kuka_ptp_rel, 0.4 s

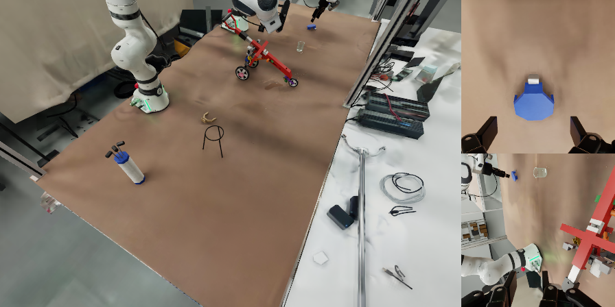R joints 9 7 20 -111 62 111 -10, 428 -42 368, -32 79 -53, 4 -55 -84, 35. L joints 15 32 9 -103 4 123 34, 529 790 70, -25 3 -97, -22 -98 2, 86. Camera 855 -1124 852, -29 49 -82, 87 49 -2

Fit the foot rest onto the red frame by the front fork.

R: GRIP(35.5)
L: PTP_REL {A1 0.42, A2 3.22, A3 0.05, A4 -1.90, A5 0.22, A6 4.92, A7 -0.25}
L: GRIP(85.9)
